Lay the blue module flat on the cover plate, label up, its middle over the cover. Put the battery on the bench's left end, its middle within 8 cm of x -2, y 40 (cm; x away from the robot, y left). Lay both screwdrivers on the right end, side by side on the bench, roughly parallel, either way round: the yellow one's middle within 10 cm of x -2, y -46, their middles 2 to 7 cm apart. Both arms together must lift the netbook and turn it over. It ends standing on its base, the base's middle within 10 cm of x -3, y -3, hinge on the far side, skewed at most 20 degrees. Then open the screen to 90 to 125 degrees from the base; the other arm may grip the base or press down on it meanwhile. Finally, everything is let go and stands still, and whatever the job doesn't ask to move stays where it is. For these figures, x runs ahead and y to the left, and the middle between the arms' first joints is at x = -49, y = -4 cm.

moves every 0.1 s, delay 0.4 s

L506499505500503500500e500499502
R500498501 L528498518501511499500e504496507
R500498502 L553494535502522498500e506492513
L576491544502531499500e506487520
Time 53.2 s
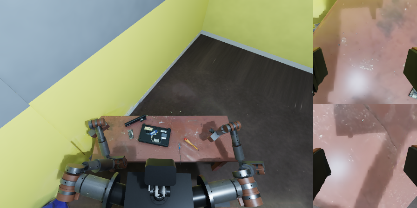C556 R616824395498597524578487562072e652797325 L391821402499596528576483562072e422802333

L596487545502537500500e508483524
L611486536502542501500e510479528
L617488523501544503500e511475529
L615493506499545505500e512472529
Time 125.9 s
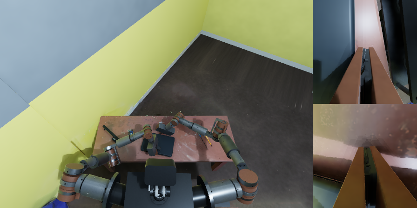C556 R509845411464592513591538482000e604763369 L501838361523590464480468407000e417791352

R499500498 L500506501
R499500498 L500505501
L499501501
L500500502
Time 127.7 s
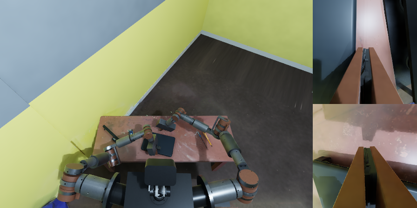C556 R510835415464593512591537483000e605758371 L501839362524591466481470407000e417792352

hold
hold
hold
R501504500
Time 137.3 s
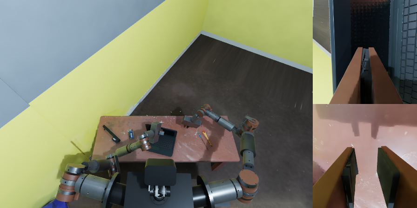C556 R566832422478597512595524480021e643749368 L511806401544574551481563425000e421799341

R502495500501500500507 L503501514e493491514
R502496500501500500506 L502501514
R503496500500500500506 L502502513
R503495500500500500505 L502502513
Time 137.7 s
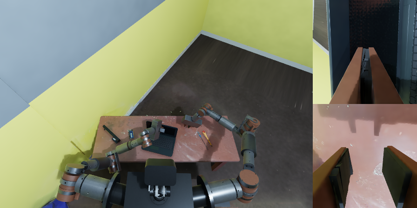C556 R567830422479597512595524480030e645748368 L512806407544573551482564425000e420796346

R502495501500500500507 L501501507
R502495501500500500506 Le494496506
R502495500500500500506 L499496497500500499514e494496506
R503496500500500500505 L498493495500500500505
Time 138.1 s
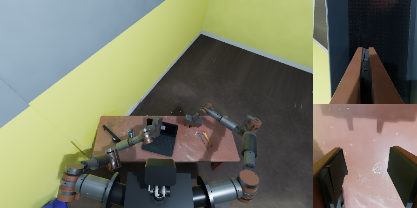C556 R568828422479597513595524480041e646747367 L514807412544573552481564425000e419793350

R501497501 L499496496
R501497500500500500506 L500495496499500500509
R502497500500500500506 L499494495497500500511
R502497501 L499495495
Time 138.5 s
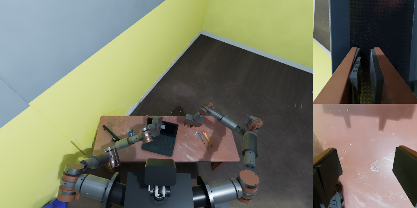C556 R569826422479597513595524480051e647746367 L513805412544573552482564425004e419792351

R501497500500500500505 L500495496497500501520
R501497500500500500505 L500495496496500501520e501490510
R501498500 L500493497497500501500e499490510
R501498500 L499495498497500501500
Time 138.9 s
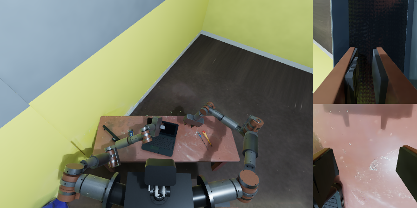C556 R570825422479597513595524480057e647745367 L512804410544575550481562424012e419791353

R501498500500500500506 L500495497497500500520
R501498501500500500506 L500496497498500500520
L500497498498500500500
R500499500 L499497498498500501500e497492509
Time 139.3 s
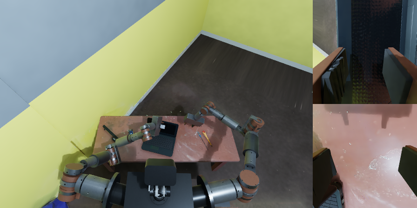C556 R570824422479597513595523480061e648745367 L512801408542578545480557420032e420788355

R501499500 L500497498498500501500e496491510
R501498500 L499497499
L500497499499500500500
R500499500500500500505 L500498499498500500520
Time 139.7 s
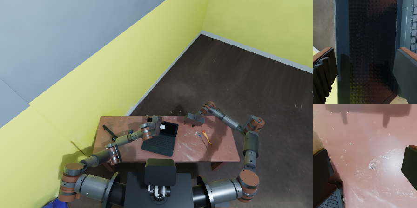C556 R570824422479597513595523480067e648745367 L512800407542580542481554418052e421786356

R500499500500500500505 L500498499498500500520
L500498499
R501499500 L500498499499500500500e497494506
L500498498498500500500e497493507
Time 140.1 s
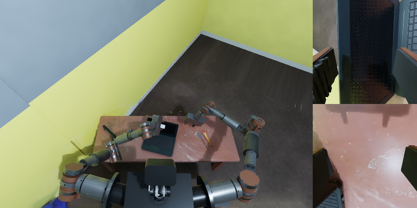C556 R571823422479597512595523480071e648744367 L512799406541582541480552417067e421784359

R500499500 L499498499
R500499500 L499498499499500501500
R501499500 L500498499
R501498500 L500498499499500500500
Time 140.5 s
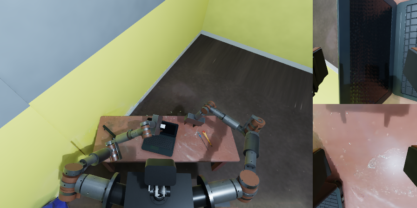C556 R571823422479597513595523480072e649744367 L512798406542582538480550415071e421783360

L500498498498500500500
Le498495505
Le496496504
hold
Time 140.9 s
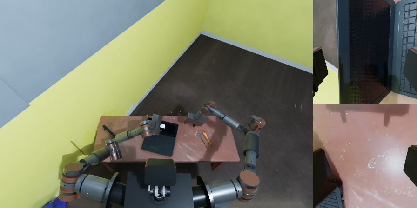C556 R571822422479597513595523480072e649744367 L511798405540584537479548415071e421781361

hold
hold
L494500501499500501500e498501500
L480501501495499502500e496504497
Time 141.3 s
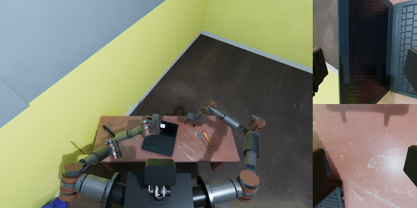C556 R571822422479597513595523480072e649744367 L511797405540584536480547414071e421780362

L463501500491498502500e495509494
L450501498488498503500e493512491
L443503494486499503500e494513490
L443504489486500502500e494513488
L448504486487501501500e494512489
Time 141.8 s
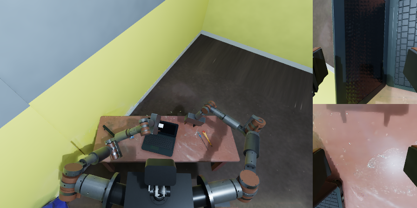C556 R571822422479597513595523480072e649744367 L503797405537588531479540411071e419782361

L459504487490501500500e495510491
L475503492494500499500e497506494
L492501497e499502498
hold
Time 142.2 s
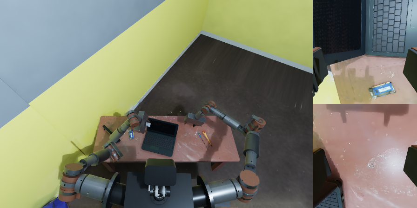C556 R571822422479597513595523480072e649744367 L477799401532594511477519405071e416787357

hold
hold
hold
hold
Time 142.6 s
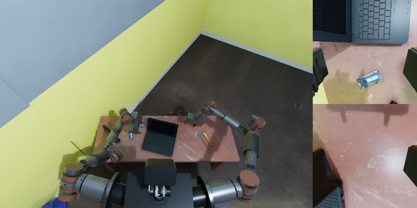C556 R571822422479597513595523480072e649744367 L470800399533594506477514404071e415789355

hold
hold
hold
hold
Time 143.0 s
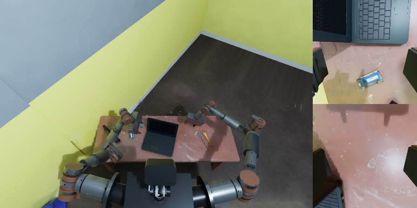C556 R571822422479597513595523480072e649744367 L470800399533594506477514404071e415789355

hold
hold
hold
hold
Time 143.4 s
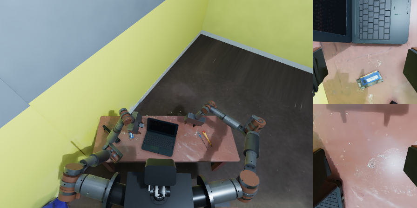C556 R571822422479597513595523480072e649744367 L470800399533594506477514404071e415789355

hold
hold
hold
hold
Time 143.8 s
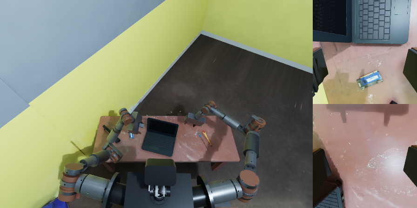C556 R571822422479597513595523480072e649744367 L470800399533594506477514404071e415789355

done
